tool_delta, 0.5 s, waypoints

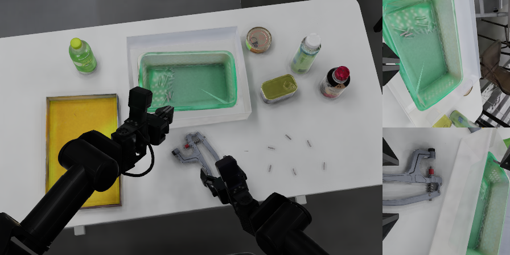R 66 1328 264, -37 64 67, 88 0 48, 64. L -60 1234 390, 46 63 62, 88 -25 -40, 3. Camera 1368, 0 96 27, 100 0 0

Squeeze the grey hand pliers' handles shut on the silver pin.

R500500500500500500499 L527461554522499493498
